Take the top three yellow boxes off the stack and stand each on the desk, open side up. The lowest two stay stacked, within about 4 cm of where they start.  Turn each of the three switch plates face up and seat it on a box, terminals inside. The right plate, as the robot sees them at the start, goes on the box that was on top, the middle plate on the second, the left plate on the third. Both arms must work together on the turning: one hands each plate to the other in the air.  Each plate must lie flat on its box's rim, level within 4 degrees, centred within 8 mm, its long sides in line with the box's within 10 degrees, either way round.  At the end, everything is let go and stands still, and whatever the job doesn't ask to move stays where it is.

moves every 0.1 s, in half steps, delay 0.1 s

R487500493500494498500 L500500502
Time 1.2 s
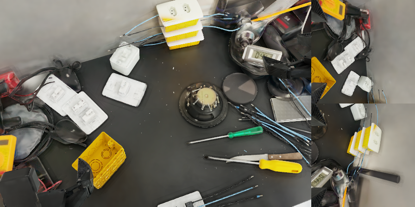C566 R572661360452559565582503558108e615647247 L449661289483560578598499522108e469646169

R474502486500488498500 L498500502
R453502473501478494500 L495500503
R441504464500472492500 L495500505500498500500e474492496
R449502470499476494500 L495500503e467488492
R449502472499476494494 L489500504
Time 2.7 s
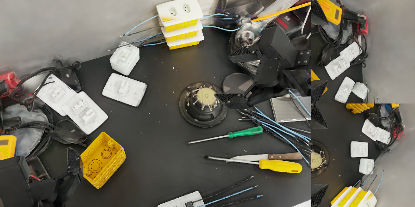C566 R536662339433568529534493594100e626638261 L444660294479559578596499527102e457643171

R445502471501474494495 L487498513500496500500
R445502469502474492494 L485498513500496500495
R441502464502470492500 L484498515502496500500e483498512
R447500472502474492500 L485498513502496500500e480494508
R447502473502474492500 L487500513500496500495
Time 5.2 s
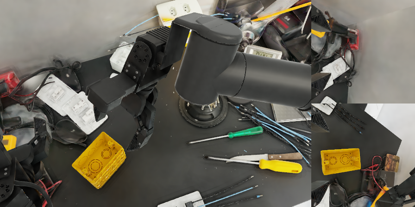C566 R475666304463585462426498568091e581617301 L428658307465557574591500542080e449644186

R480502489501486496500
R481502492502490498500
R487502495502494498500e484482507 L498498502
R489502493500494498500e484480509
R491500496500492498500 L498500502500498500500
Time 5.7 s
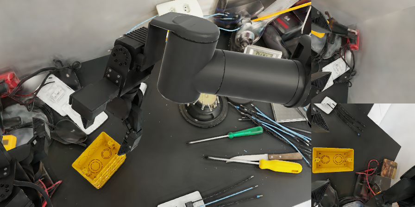C566 R470667302468586459420499560091e574614302 L428658307465557574591500542077e449644186

R487502493500492498500 L498500502
R487502493500494498500
R491500494
hold
hold
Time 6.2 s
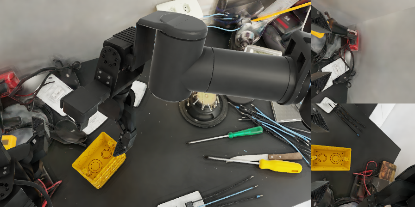C566 R468667300471586458418500557091e571612302 L427658307465557574590500543077e449644186

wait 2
R498512498
R497524497
R494548490500506498500
R493566486500510498500
R495548485
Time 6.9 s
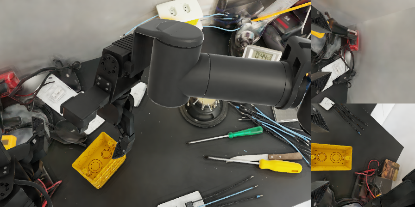C566 R466675299470587460420500559091e570614300 L427658307465557574590500543077e449644186

R496546489498504500500
R492554492500506502500
R497556487
R497544487e493504494
R495526495e494494501
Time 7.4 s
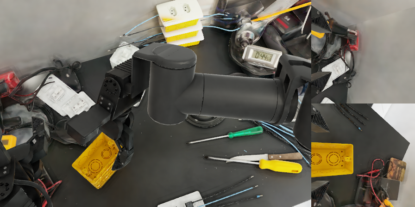C566 R465685297469586460422500562091e569619297 L427658307465557574590500543077e449644186

R500516500
R498504500500500500463
R498502498500500500463
R498500498500500500468
R500500500500500500485
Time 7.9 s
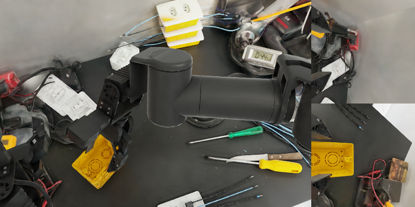C566 R465688297469587461421500562068e568618298 L427658307465557574590500543077e449644186

R500500500500500500488
R500500500500500500488
R500500500500500500488
R500490500
R500480500
R500462500
R500448502
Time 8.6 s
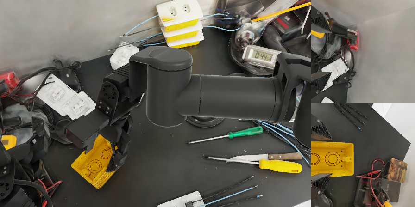C566 R465686296469587461421500562066e568617298 L427658307465557574590500543077e449644186

R499452504
R499464504
R501484504
R501494504
hold
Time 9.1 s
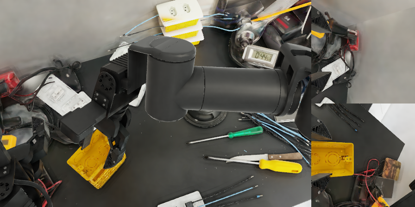C566 R465678296469587461421500562067e570615300 L427658307465557574590500543077e449644186

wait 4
R506498510500506500490
R510498519500512500490
R520500537500524500490
R530502550500532500490
R536502559500536500490
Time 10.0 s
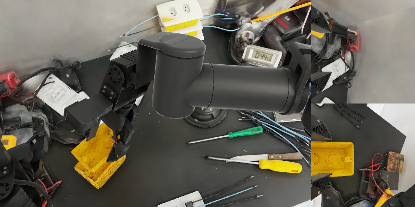C566 R468677302465587465430500571067e573616301 L427658307465557574590500543077e449644186

R535500561500536502490
R537500562500538502490
R539502562500538500490
R538506560498538500490
R535508561500538502490
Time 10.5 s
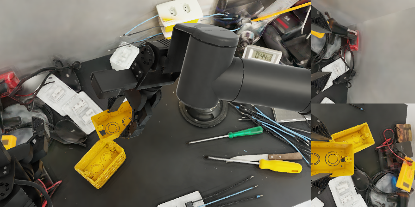C566 R478678319455587479457500590067e583619300 L427658307465557574590500543077e449644186

R523508536500522502490
R523512534498522500490
R528516549500530500490
R522512538500524500490
R525514536498524500490
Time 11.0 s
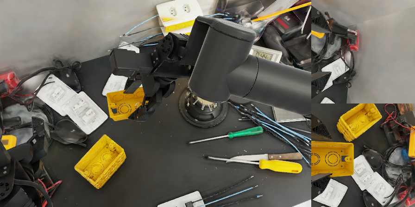C566 R485680331451587490481500598067e587622298 L427658307465557574590500543077e449644186

R528516549500532502490
R522514538500524502490
R523516534498522500490
R528518549500530500490
R522514538500524500490
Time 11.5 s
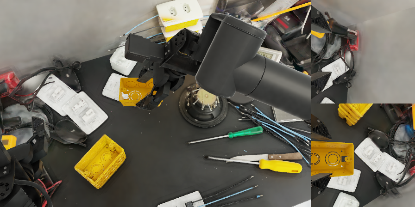C566 R491684342450586502503500600067e588626295 L427658307465557574590500543077e449644186

R523514536498524500490
R527516551500532500490
R522514540500524500490
R521516534500524502490e495506493
R528516549500532500490e490508491
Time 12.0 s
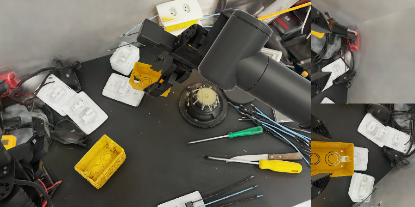C566 R497687352451586513526500597067e586629292 L427658307465557574590500543077e449644186

R526514539498524500490
R520512537500522502490
R530518550500532500490
R525516536498524500490
R516522528498520502490
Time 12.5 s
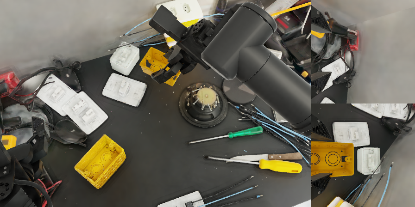C566 R505691364456586525549500587067e583631290 L427658307465557574590500543077e449644186

R522532540500524500490
R517556526500518500490e489506493
R506570510500510500490e497506493
R508552502
R505540497
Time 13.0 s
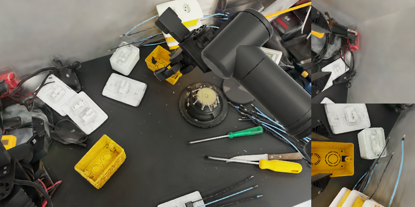C566 R508701370460586531560500580067e580632288 L427658307465557574590500543077e449644186

R495538497
R499536496
R501522496
R498506500500498500520e506494508
R498502500500498500520e508494508
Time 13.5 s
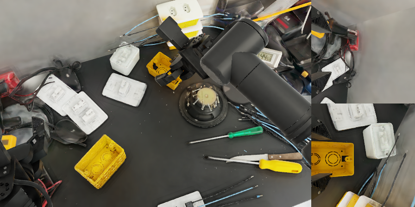C566 R508708370459586530560501580067e579633288 L427658307465557574590500543077e449644186

R505500503500500498517
R502500500500500498508
hold
hold
hold
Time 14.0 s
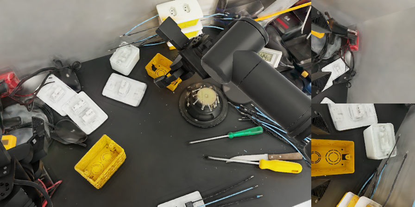C566 R508708370460586530560500580085e580632289 L427658307465557574590500543077e449644186

hold
R500484498
R502468498
R501444494502496502500
R499428485502492500500
R483440465502478500500
R470456450502466500500e540478523
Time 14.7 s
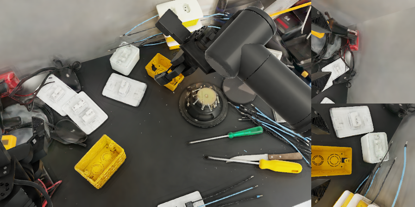C566 R507697366458586528556500583085e584631290 L427658307465557574590500543077e449644186

R485482466500478498500e529482519
R486484470502478498500
R472482453500468500500
R478486462500474500500
R479486465502476498500
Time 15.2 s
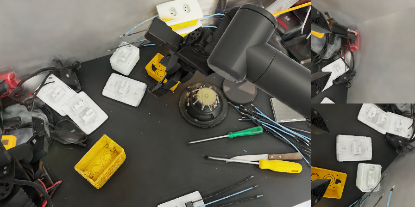C566 R500691355452586516534501594085e590627294 L427658307465557574590500543077e449644186

R472482451500468498500
R478486462500474500500
R481484467502476500500
R476484452500468498500
R478484462502474498500
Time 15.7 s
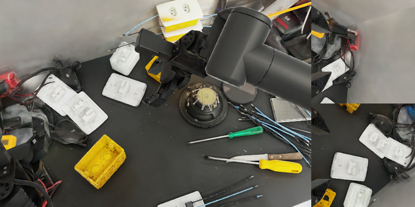C566 R494688344449586504510501599085e592623297 L427658307465557574590500543077e449644186

R479484466502476498500
R474484451500468500500
R478486462502474500500
R483486465502476498500
R476482453500468500500
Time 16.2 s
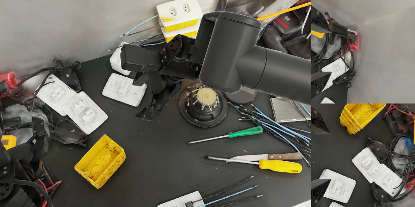C566 R488684334450586493486501599085e591618301 L427658307465557574590500543077e449644186

R477484464502476500500
R477488464502476498500
R471486448500466500500
R474486461500474500500
R477490464502476498500
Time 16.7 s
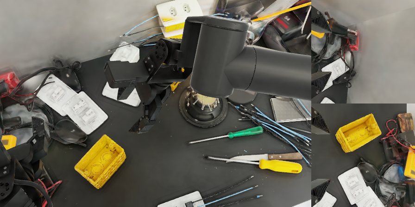C566 R481680322453586480462501592085e587614303 L427658307465557574590500543077e449644186

R470488450502468500500
R476492460500476500500
R479494465500476498500
R477492458500470500500
R476490462500474500500
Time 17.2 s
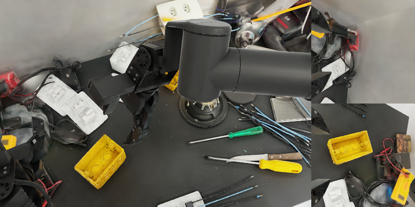C566 R475678312459586470441501581085e582611304 L427658307465557574590500543077e449644186

R483496474500482498500
R483494474502482500500
R485494474502484500500
R490496481500488500500
R491498484500490500500
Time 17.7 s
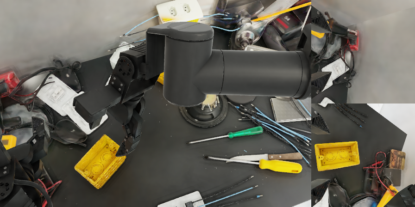C566 R470676304464586464429500570085e576609305 L427658307465557574590500543077e449644186

R494500488500492500500
R494498490500492498500
R494498490500492498500
R492496488500492500500
R494498488500492500500
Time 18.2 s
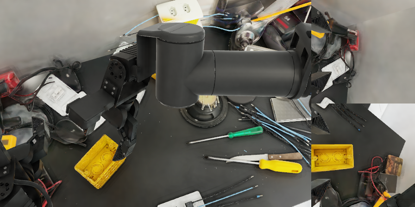C566 R468675301468586461424500565085e573608304 L427658307465557574590500543077e449644186

R497500495
hold
hold
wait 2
R500510498
R499520496
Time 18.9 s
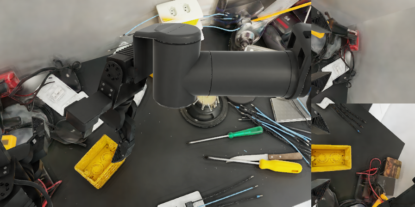C566 R467675300469586460422500563085e572608304 L427658307465557574590500543077e449644186

R496542491
R493560486
R495566485
R495560485
R496546491
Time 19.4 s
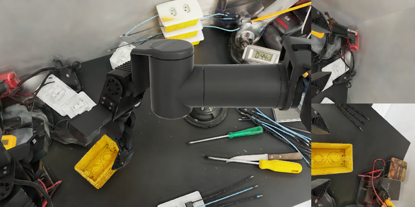C566 R466687298469586461422500562085e570613301 L427658307465557574590500543077e449644186

R498534491
R499522496
R498514498
R498506500500500500468
R498504500502500500468
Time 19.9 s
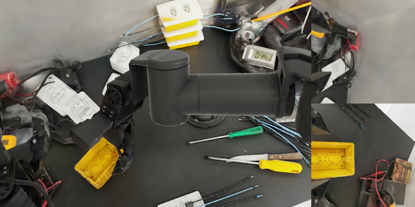C566 R466693297469586460422501562083e568615299 L427658307465557574590500543077e449644186

R498502498502500500473
R500502498500500500488
R500502498500500500488
R500502500500500500488
R500492498
R500482498
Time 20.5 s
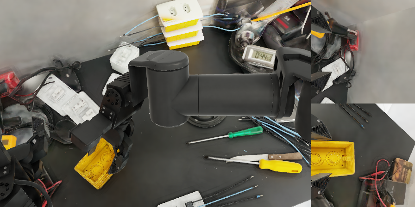C566 R465693296469587461422500562067e568615300 L427658307465557574590500543077e449644186

R500460500
R499444504
R499450506
R499464504
R500482502
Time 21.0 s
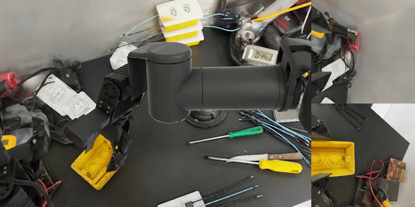C566 R465684296469587461422500562067e569612301 L427658307465557574590500543077e449644186

R500490502
hold
hold
hold
hold
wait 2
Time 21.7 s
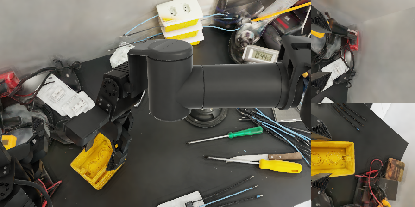C566 R465683296469587461422500562067e570612302 L427658307465557574590500543077e449644186

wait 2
R505500505500506500490
R512500511500512500490
R527502525500524500490
R538502531498532502490
R545502537498538502490
R545502537500540500490
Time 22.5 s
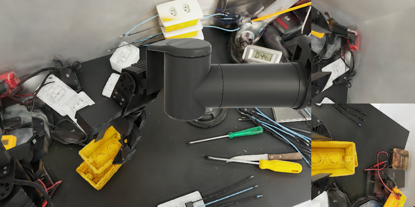C566 R471682302462587467435500576067e578614303 L427658307465557574590500543077e449644186

R545500535500538500490
R544500533500538502490
R545502537500540502490
R545504535498540502490
R545514535498540502490
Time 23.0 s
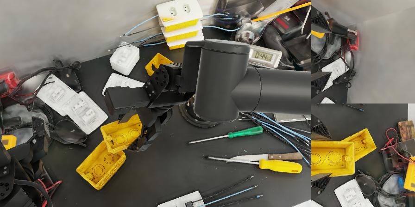C566 R483682312453587483466500594067e591620300 L427658307465557574590500543077e449644186

R545524535500540500490
R548534533498540500490
R546538533498538502490
R544546531498536502490
R539552525498534500490
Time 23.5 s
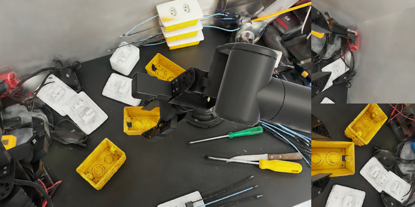C566 R495689323449586501501499600067e598629291 L427658307465557574590500543077e449644186

R524564514498522500490
R511572505498510502490
R506554499
R505546497
R500546500
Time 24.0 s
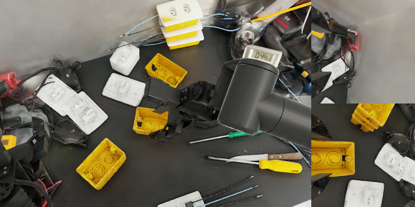C566 R499703326449586507514500599067e600636283 L427658307465557574590500543077e449644186

R501540496
R499524494
R497508497500500500520
R498504498500500500520
R498502500500500500517
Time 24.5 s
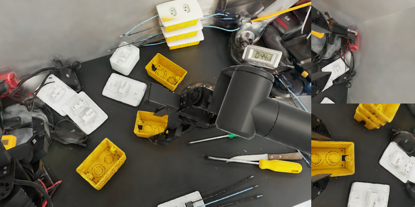C566 R500708326450586507514501599073e600637282 L427658307465557574590500543077e449644186

R498502500500500500508
hold
hold
hold
hold
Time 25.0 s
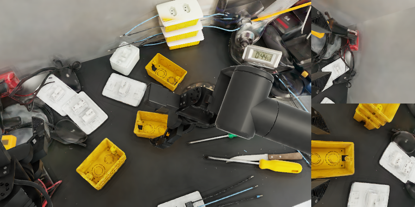C566 R499708326450586507514501599086e600637282 L427658307465557574590500543077e449644186

R502486498
R502470498
R500442498502496500500
R497424495502492500500
R480426487502480500500
R470438481502470500500
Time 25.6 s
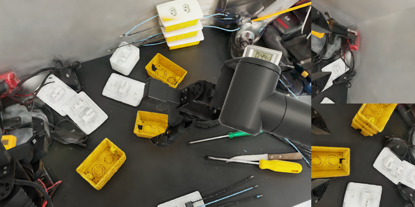C566 R499697323450586504509501600086e600634286 L427658307465557574590500543077e449644186

R463450473502464500500
R459454472502462500500
R459464472502460498500
R461472475502462498500
R458480470502462498500
